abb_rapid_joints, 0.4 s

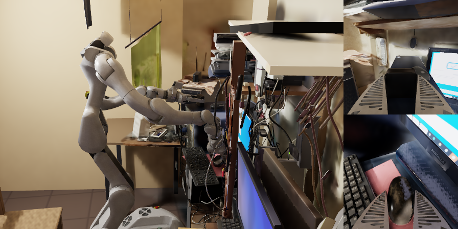R joints -27 -32 -56 -64 17 -36 42, 625 -107 30, 27 44 -86, 85 -53 0, 68. L joints 93 0 8 -136 -1 34 19, 577 241 300, 96 18 -21, 18 -98 1, 80. Camera 116 -1756 938, 13 93 -34, 99 -14 0
T_ROB_R: MoveAbsJ [-26.6,-31.6,-55.8,-64.0,17.3,-36.5,42.2], vmax, fine, tool0;
T_ROB_R: g_MoveTo 68.0;
T_ROB_L: MoveAbsJ [93.5,-0.1,8.5,-135.9,-1.0,34.2,18.7], vmax, fine, tool0;
T_ROB_L: g_MoveTo 80.0;

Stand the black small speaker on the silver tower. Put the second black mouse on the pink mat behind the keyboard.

T_ROB_R: MoveAbsJ [-26.6,-31.1,-55.9,-62.7,17.2,-35.6,42.1], vmax, fine, tool0;
T_ROB_R: g_MoveTo 63.2;
T_ROB_L: MoveAbsJ [93.6,0.0,8.5,-135.5,-0.6,33.3,18.8], vmax, fine, tool0;
T_ROB_L: g_MoveTo 75.7;
